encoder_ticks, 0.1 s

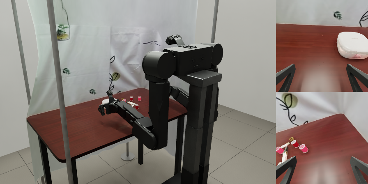R joints 4 -1 -6 -106 -16 -3 33, 443 -227 75, 94 1 -34, -10 -95 -29, 99. L joints -4 -4 1 106 5 1 -31, 444 220 77, 94 -1 -34, 0 -100 2, 97. Camera -768 982 699, 72 -61 -34, -65 -76 0
2092,2031,1976,842,1871,2018,2420,99,2000,2006,2056,3253,2108,2056,1691,97

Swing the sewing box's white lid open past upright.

2089,2031,1980,845,1877,2019,2420,59,2004,2014,2050,3247,2098,2059,1692,97
